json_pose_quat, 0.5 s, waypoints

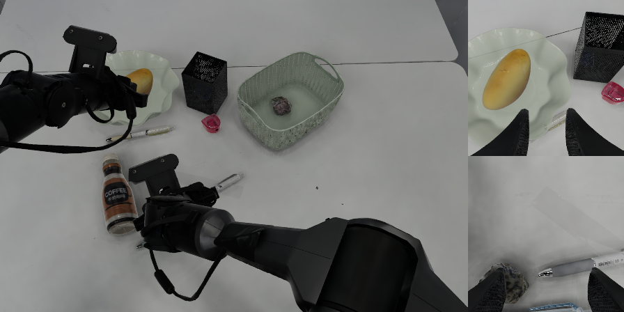R 303 89 50, 50 8 -86, 36 -92 13, 58. L 462 183 185, 68 -18 -71, -27 -96 -1, 25. Camera 22 -14 695, 51 0 -86, 1 -100 0
{"right": {"position": [0.303, 0.089, 0.050], "rotation": [0.012, 0.945, 0.195, 0.263], "gripper": 0.058}, "left": {"position": [0.462, 0.183, 0.185], "rotation": [0.047, 0.915, -0.130, 0.379], "gripper": 0.025}}

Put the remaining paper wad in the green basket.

{"right": {"position": [0.275, 0.108, 0.070], "rotation": [0.018, 0.932, 0.181, 0.314]}, "left": {"rotation": [0.051, 0.916, -0.132, 0.376], "gripper": 0.023}}
